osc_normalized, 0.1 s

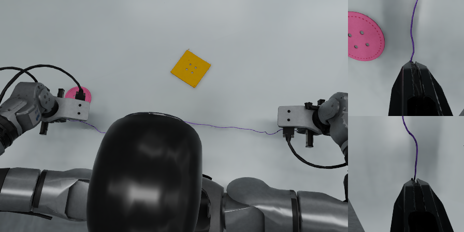R 196 -322 101, 0 0 -100, 100 -5 0, 0. L 178 295 71, 1 4 -100, -100 -7 -1, 0. Camera 24 -16 728, 28 2 -96, 9 -100 0

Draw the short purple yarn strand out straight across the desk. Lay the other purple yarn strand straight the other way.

[-0.006, -0.009, 0.000, 0.003, -0.001, -0.008, 1.00, -0.010, 0.041, -0.003, 0.013, 0.001, 0.005, 1.00]
